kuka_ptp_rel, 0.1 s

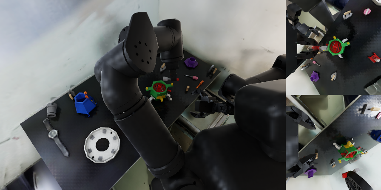R joints 97 -138 -85 -142 -95 64 -59, 348 -30 27, 61 33 -72, 79 -23 57, 94. L joints 38 157 46 -103 -108 -27 54, 432 62 165, -7 -24 -97, 96 -28 0, 13. Camera -29 326 767, 54 -12 -83, -21 -98 1

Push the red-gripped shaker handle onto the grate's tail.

L: PTP_REL {A1 0.50, A2 0.50, A3 0.50, A4 -1.37, A5 -0.11, A6 0.41, A7 -1.43}
L: GRIP(0.0)
